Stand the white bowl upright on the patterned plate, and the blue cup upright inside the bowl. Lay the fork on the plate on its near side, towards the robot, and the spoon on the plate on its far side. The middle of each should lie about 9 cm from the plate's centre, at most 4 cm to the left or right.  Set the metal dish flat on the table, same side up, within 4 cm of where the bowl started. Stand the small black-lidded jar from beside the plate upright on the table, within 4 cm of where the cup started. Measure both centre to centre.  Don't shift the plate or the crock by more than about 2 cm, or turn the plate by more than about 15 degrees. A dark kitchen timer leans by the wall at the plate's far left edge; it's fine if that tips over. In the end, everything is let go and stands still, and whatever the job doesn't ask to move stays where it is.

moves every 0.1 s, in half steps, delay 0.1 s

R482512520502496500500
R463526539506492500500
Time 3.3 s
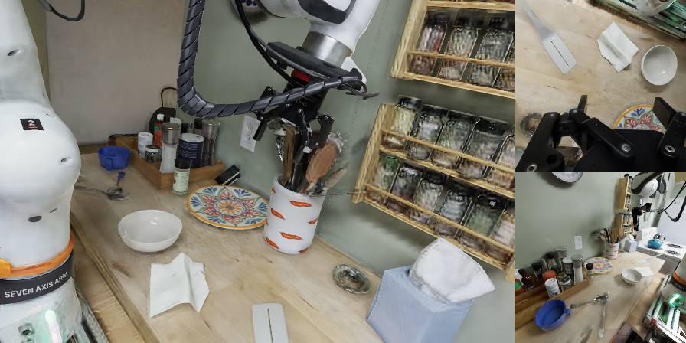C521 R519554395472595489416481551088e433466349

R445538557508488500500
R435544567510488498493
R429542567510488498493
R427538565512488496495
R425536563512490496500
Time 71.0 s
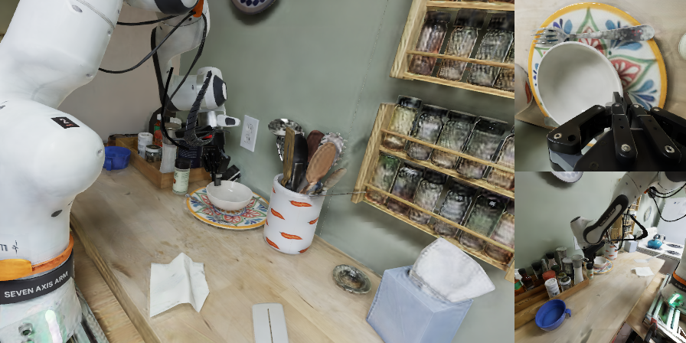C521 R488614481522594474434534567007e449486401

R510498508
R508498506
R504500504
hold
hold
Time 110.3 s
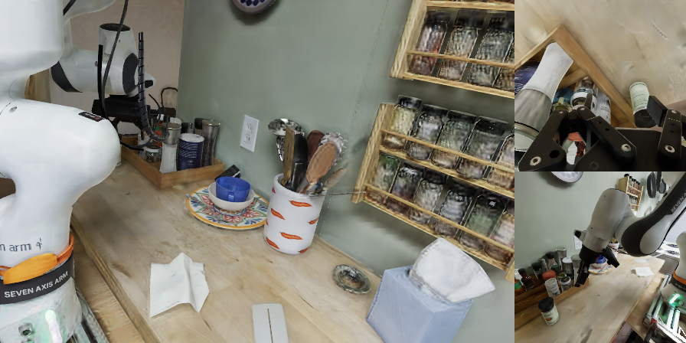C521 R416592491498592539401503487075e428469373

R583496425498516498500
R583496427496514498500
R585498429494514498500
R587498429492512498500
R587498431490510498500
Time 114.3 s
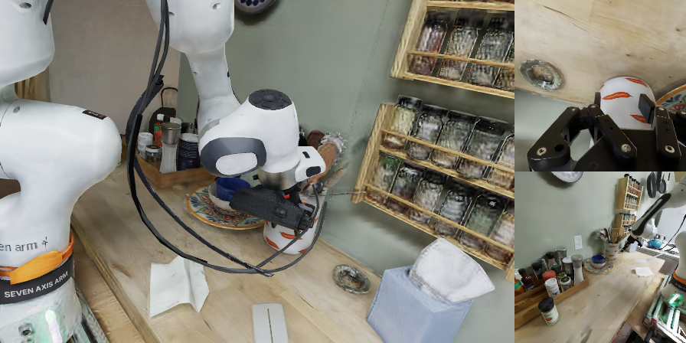C521 R539603410530588536414508550055e454471342

R608512480530510488500
R600512485532510490494
R594510491530508490494
R586506497528506490495
R580500501524504488500
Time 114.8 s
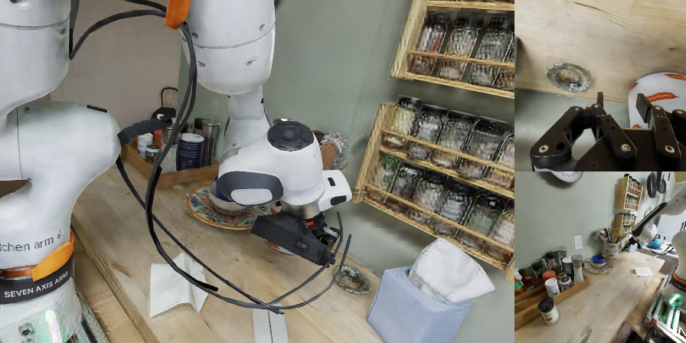C521 R554607405536582545419504559049e469480330

R572496501518502488500
R566492499514502486500
R558488497510502486500
R554486497508502486500
R552484495506502488500
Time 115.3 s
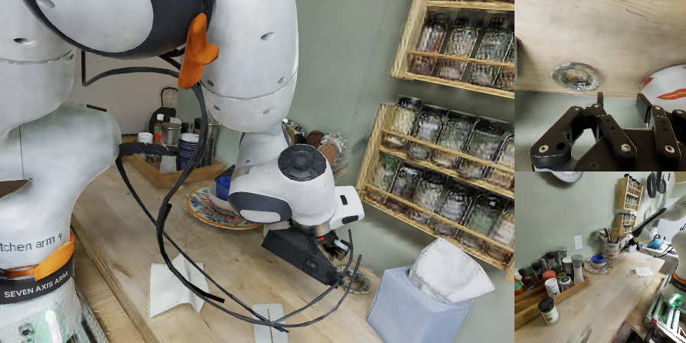C521 R560610405538577551421498561049e476489322

R552486493506500488500
R554486491506500486500
R554486491506502486500
R548486491504502486500
R544484491502500488500
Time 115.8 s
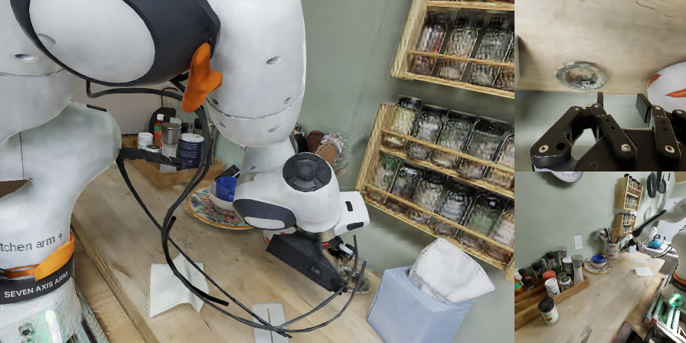C521 R563610405539575554422496562049e478492318

R538482493502500488500
R538482493500500488500
R536482491500498488500
R536480491498498488500
R530484490500500490500
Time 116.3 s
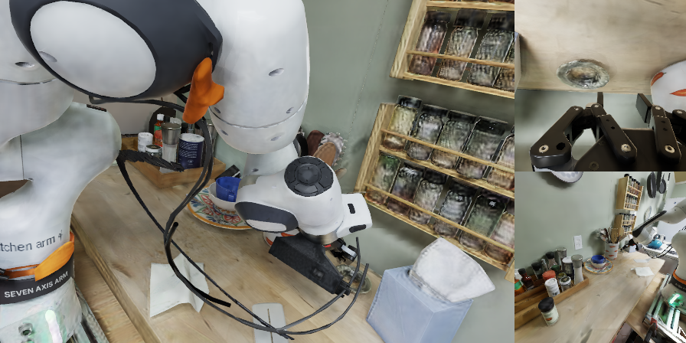C521 R565610405541573555422497562049e479494317

R518490494500500492500
R508494496
hold
hold
hold
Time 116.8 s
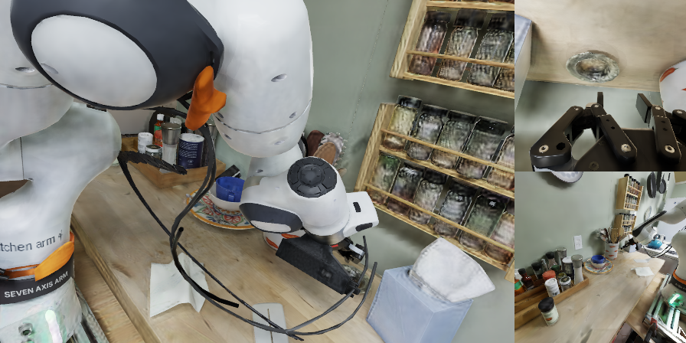C521 R569608404544571555422500562049e480495316

hold
hold
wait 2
R502520510
R506542520
R512560528
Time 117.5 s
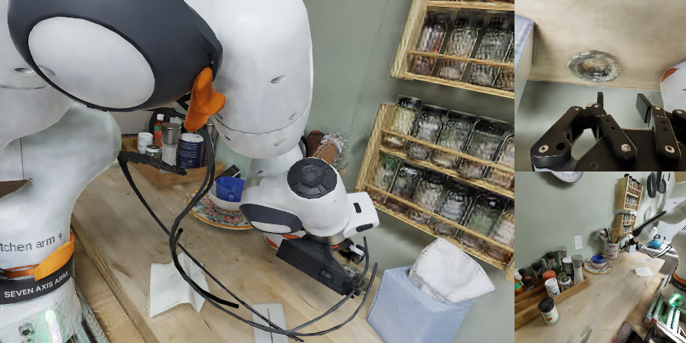C521 R569609404544571555422500562049e480496316

R519570536
R525564538
R529556536
R530544526
R528534518
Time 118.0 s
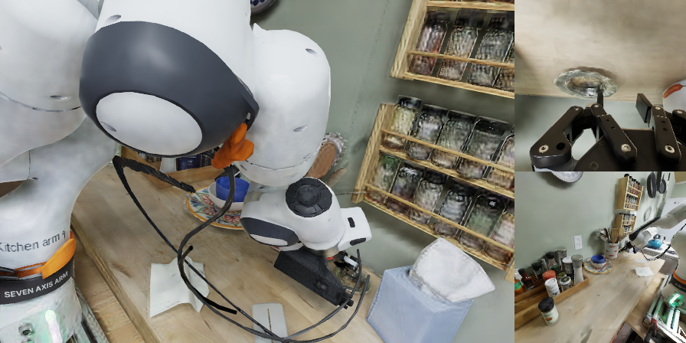C521 R570619409543572555422499562049e488504318

R524528512
R520522508
R518520508
R516518508
R514514506
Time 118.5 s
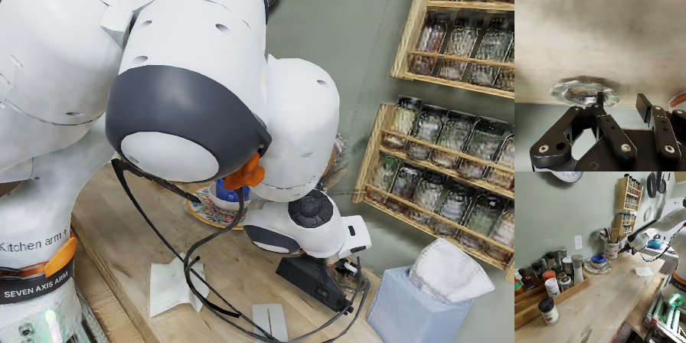C521 R572624411543571556422499562049e492508319

R514510506
R512506504496500500460
R512504504496500500460
R512504504496500500460
R508504504496500500465
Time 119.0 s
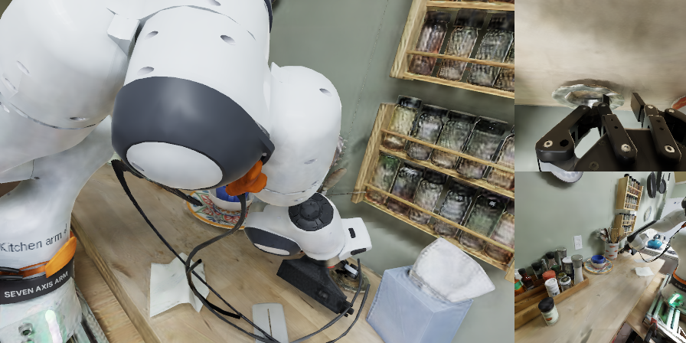C521 R573625411543571556422499562030e493510319

R504506502496500500475
R502506500498500502478
R500508498498500502478
R498508496498502502479
R496508496
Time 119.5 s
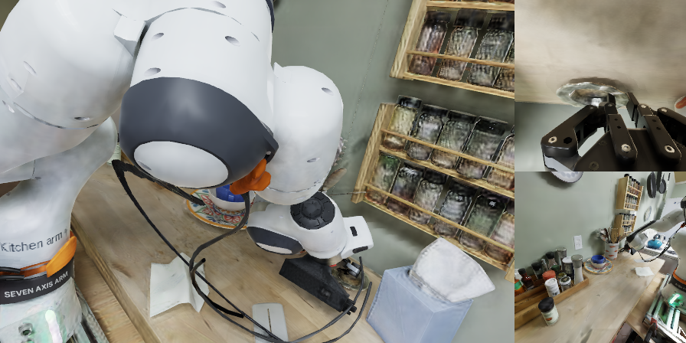C521 R574625412544571556421500562022e494510320

R496508496
R496508494
R496508494
R496492494
R494474494
R486454484
R478436474
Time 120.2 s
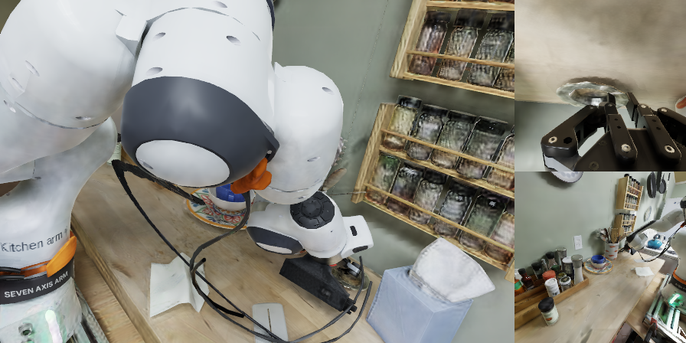C521 R574624412544571555422500562021e494510321

R461422457
R445418443498502506481
R447440449498500508483
R453462463498500508484
R464480481498500506484
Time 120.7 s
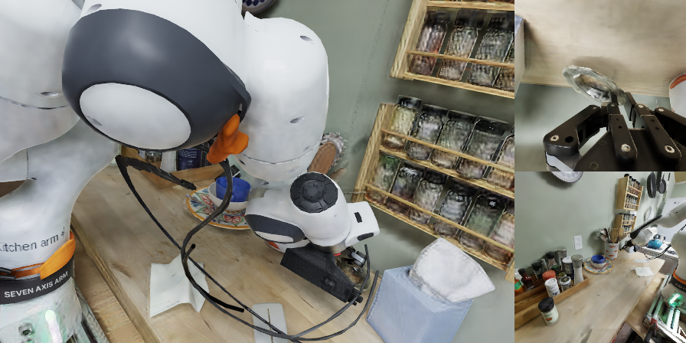C521 R572614406545570555421501562016e486502317

R472486494
R476488500
R480486500
R484486496
R490490494
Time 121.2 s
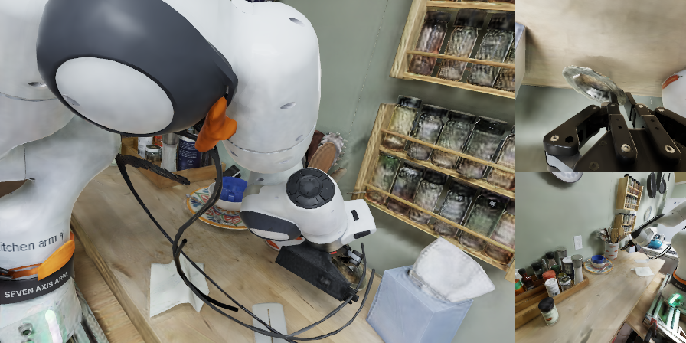C521 R569612405544571555421500562016e483499316

R494494494
R498498496
hold
hold
R504502502
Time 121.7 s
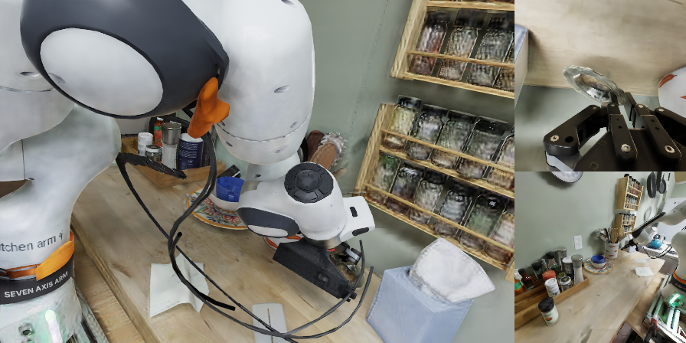C521 R568611404543572555422500562016e481497316

R504502502
R504502502
R504502502
R504502502
R504502502
R504502502
R504502502
R504502502
R504502502
R504502502
R504502502
R504502502
R504500502
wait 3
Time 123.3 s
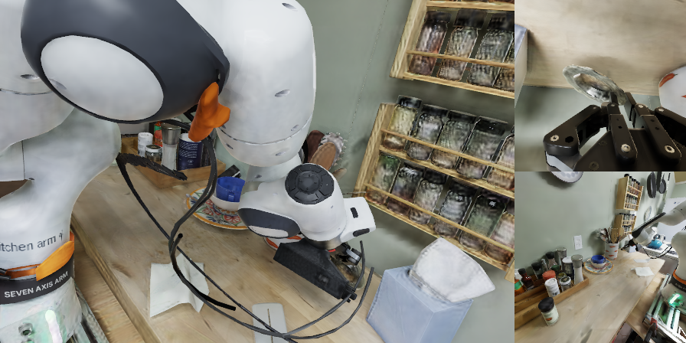C521 R568611405543571555422499562016e481497316

hold
R474498502490486500490
R448494501482470500490
R424488499476458500490
R408480489472450498490
R396482479470448498490
R388490472468446498490
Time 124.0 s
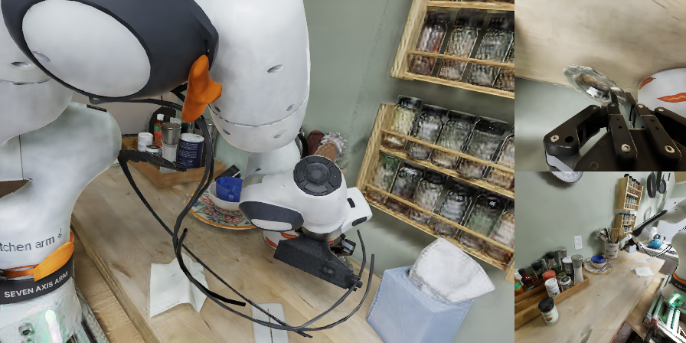C521 R561610408532575558411503545016e477493316

R384496472470444498490
R382500472472444498490
R384504474474444498490
R384506474476444498490
R384510476480444498490
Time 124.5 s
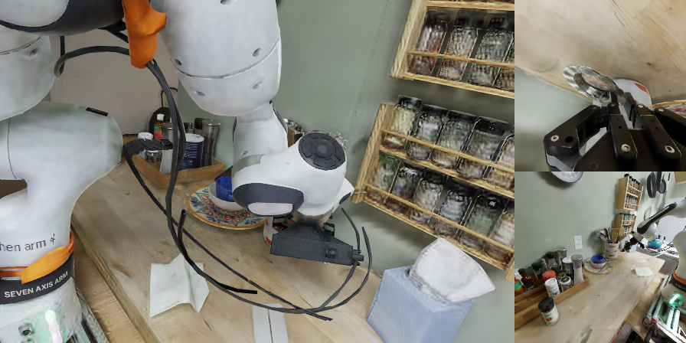C521 R544607408513581557401509511016e466486315

R384512478482442498490
R384512478486442500490
R384512482488442500490
R384512484494442500490
R382510490498442502490
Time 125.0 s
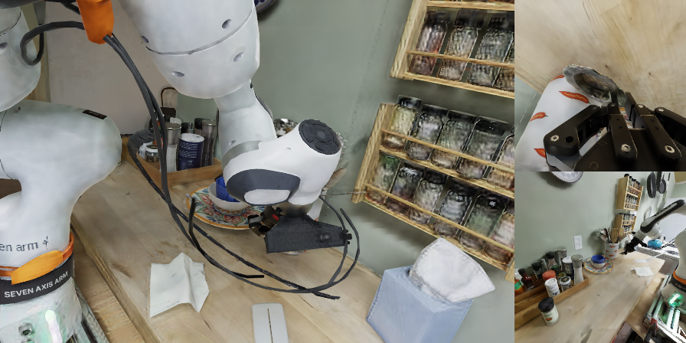C521 R526607406494586551404509473016e459484312

R380508492502442502490
R380506494506442504490
R380508496508444504490
R378508496510444504490
R378508496512444504490
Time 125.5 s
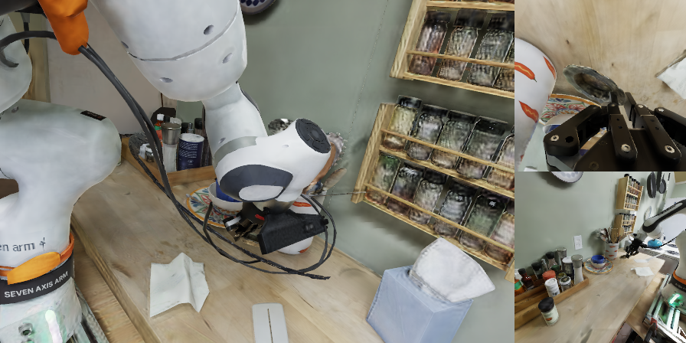C521 R508609406475586545420508440016e456486307

R376508496514444504490
R378508496516444506490
R378510496518446506490
R378510496520448508490
R378512496522448508490
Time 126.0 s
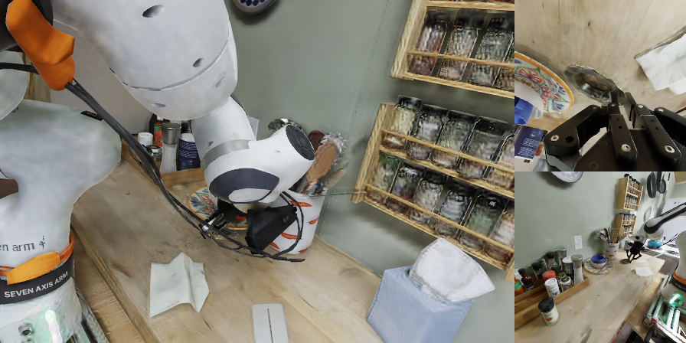C521 R489610406458581540446513417016e457491301

R376514500524448510490
R376514502526448510490e523564452
R378514502528450512490e527568454
R380510502528452512490
R408506503522466510490
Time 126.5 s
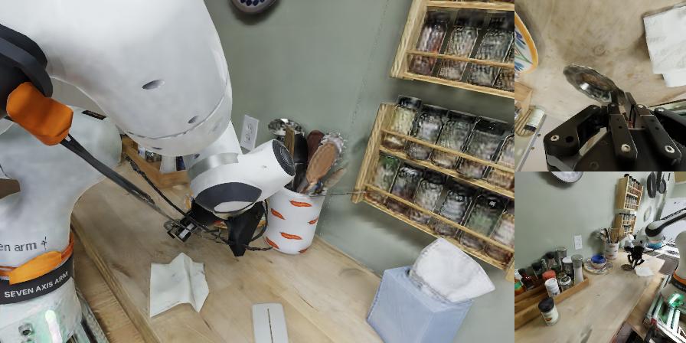C521 R470612406442573535474524406016e460498296

R418510503520470508490
R426516499518472508490
R428520497514474508490
R442526495510482506490
R458528495506488504490e522536488
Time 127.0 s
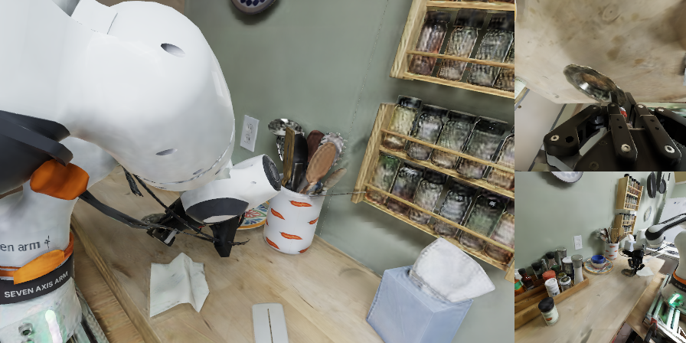C521 R459614407433567533489535407016e465504294

R470528496502494502490e518532488
R478526498
R484524502
R488522502
R490524502
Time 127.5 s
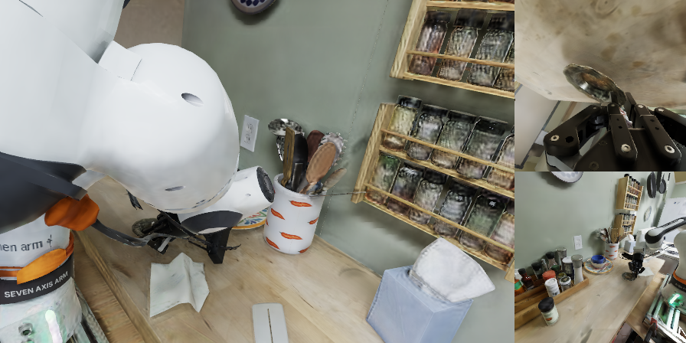C521 R455619406430565531493537407016e469508293

R490524502
R490518502
R490512502e506518494
R492506502e502516492
R492504502
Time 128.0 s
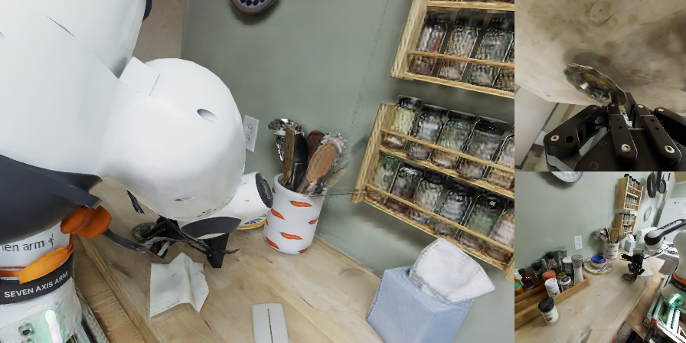C521 R455622406430565530493537407016e471510294

R490504502
R490504500
R490502502
R490500502
R492498502
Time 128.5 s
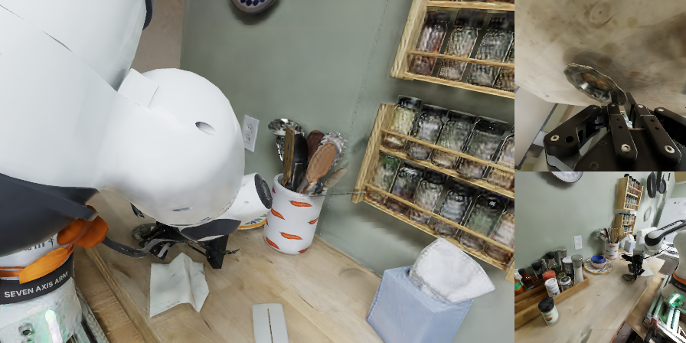C521 R455622406430565531494537407015e471511293

R492498500
R496500500
hold
hold
hold
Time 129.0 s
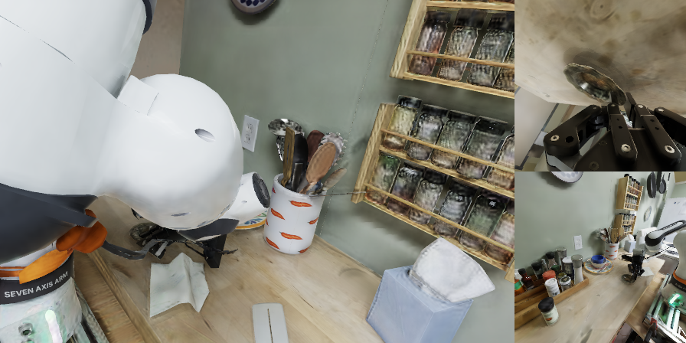C521 R454622407430565531493536407015e471512293

hold
R500500496500498500524
R500500496500498500524
R500500496500498500524
R500500496500498500515
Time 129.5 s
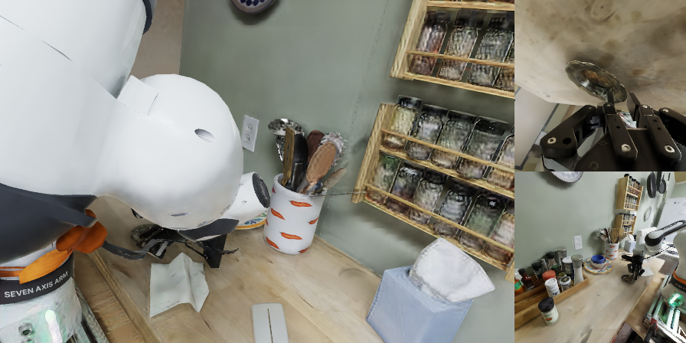C521 R454622407430565531493537407029e471512293

R500500496500498500505
hold
hold
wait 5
R520462488
R540422481
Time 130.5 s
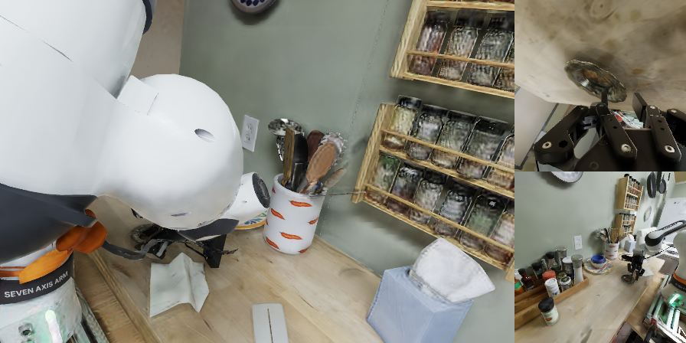C521 R454622407430565530494536407039e470511292

R548384481502502500526
R548362487504504500526
R530370496504504502540
R514384506506504504536
R502422512504502506526e472528472
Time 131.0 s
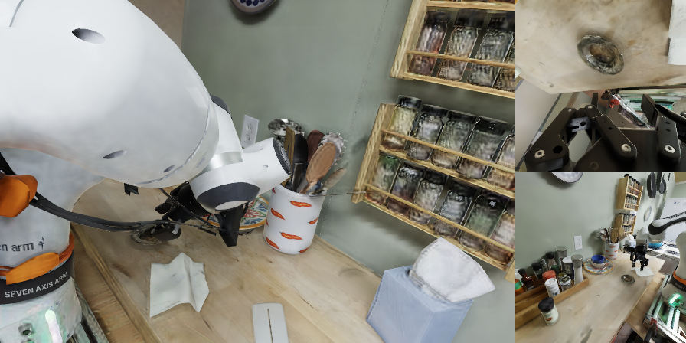C521 R461604402432567529496535407066e457507287

R498450516504504506517
R496468518502504508508
R496476518502504508500
R498478516500504506500
R500480514500504506500
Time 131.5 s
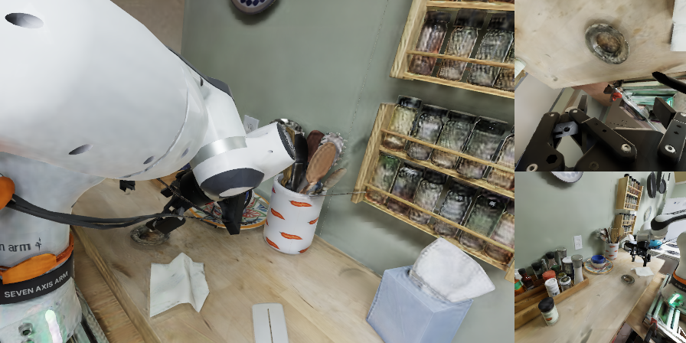C521 R461598402431567529496537407088e452509285

R500482514500504506500
R500488510
R500494508
R500498504
hold
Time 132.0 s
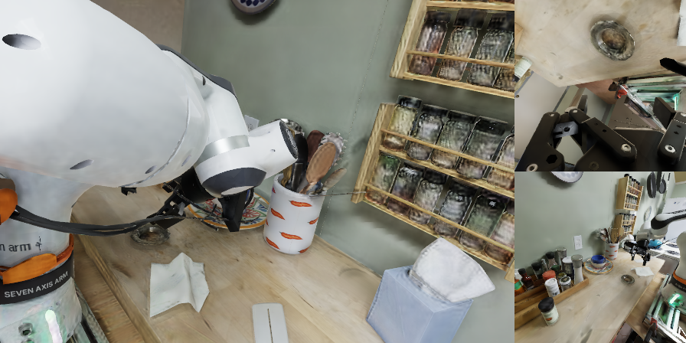C521 R461596403430565531493537407088e453511284

hold
hold
hold
hold
hold
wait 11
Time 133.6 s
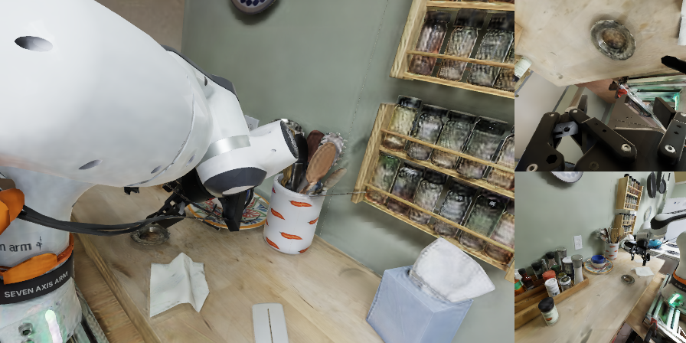C521 R461596404430564531493537407088e454511284

hold
hold
hold
hold
hold
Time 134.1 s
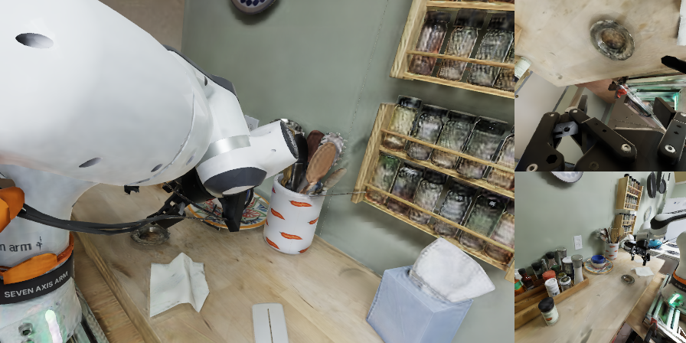C521 R461596403430565530493536407088e454511284

hold
hold
hold
hold
hold
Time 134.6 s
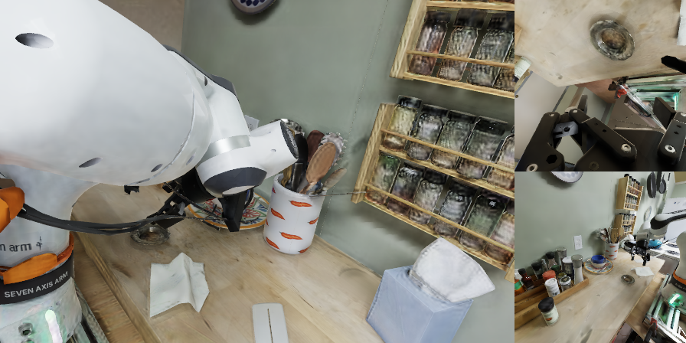C521 R461596403430565530493536407088e454511284

done
